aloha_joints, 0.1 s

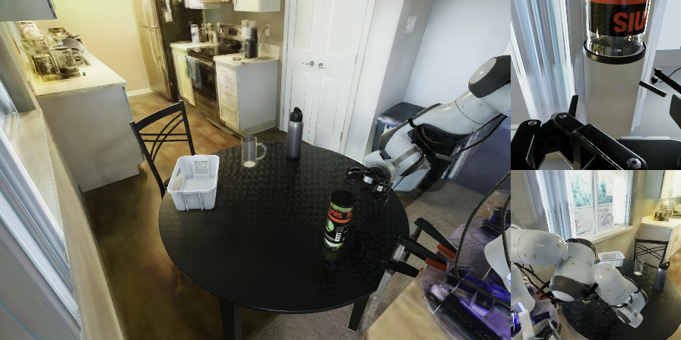R joints -60 89 25 -75 30 73 -148, 419 -63 232, -9 96 25, -100 -9 1, 88. Camera 64 635 752, 67 -50 -55, -60 -80 -1
[-1.056, 1.560, 0.431, -1.315, 0.525, 1.271, -2.590, 1.00]

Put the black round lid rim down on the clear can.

[-1.053, 1.561, 0.433, -1.314, 0.523, 1.280, -2.595, 1.00]
